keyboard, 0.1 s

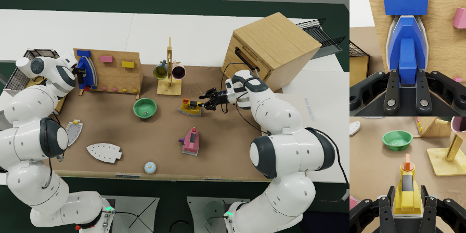R 157 930 605, -85 52 13, 15 0 99, 49. L -547 875 776, 6 79 61, 100 -1 -10, 25. Camera 1046, 1 88 48, 100 -1 0

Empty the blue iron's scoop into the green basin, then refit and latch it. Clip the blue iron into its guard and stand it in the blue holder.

L> x25
